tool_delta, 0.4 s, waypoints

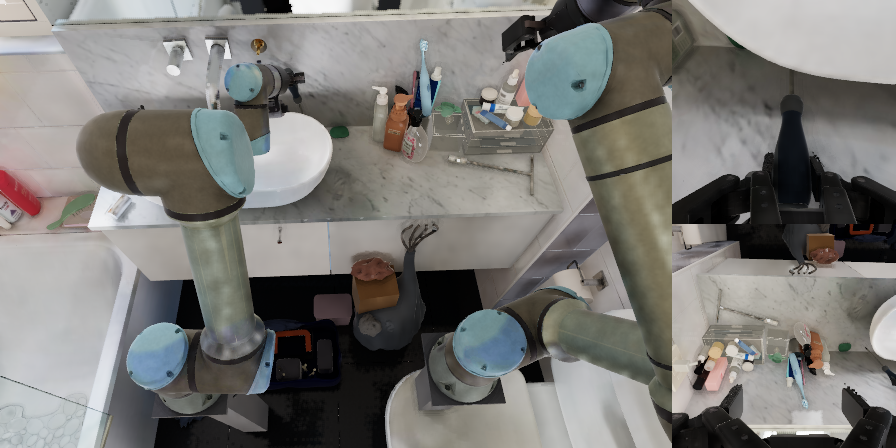R 318 429 584, -3 86 51, -100 -1 -5, 88. L -138 758 934, 21 61 77, -97 21 10, 33. Camera 959, -1 85 52, 100 1 0

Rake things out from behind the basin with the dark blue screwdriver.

R500500500 L487516485503499499467
